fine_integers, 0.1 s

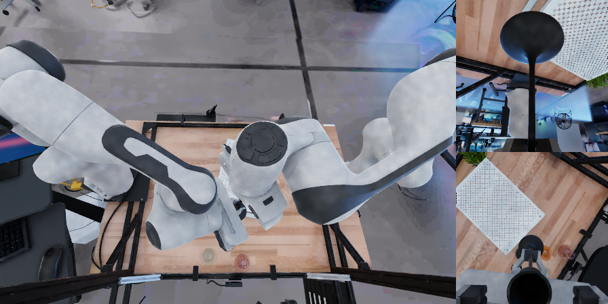R -178 -6 504, 1 -2 -100, -84 -53 1, 61. L -178 -5 368, 36 -76 -54, 90 43 0, 5. Camera -324 60 1050, 44 -4 -90, 0 -100 4
-17834,-587,50418,27371,-15068,291,6117,-17790,-515,36825,11835,18743,-6409,499

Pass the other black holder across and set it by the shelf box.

-17726,-696,48616,27537,-15138,10,6251,-17799,-514,36824,11841,18743,-6402,0
